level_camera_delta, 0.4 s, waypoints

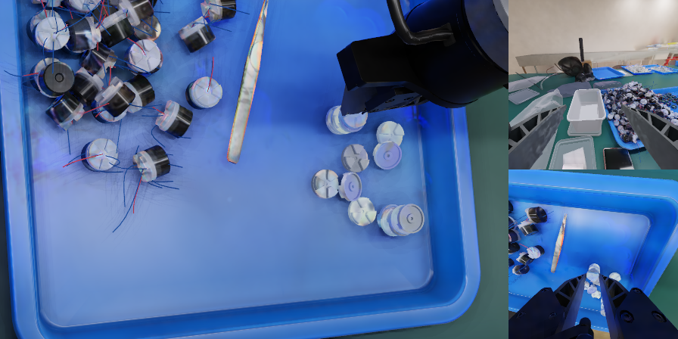R 409 689 120, -6 98 -21, 98 10 19, 18. L -9 529 203, 7 26 96, 100 2 -8, 83. Camera 726, 43 90 10, 90 -43 0

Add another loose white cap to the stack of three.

R501501498500500500497
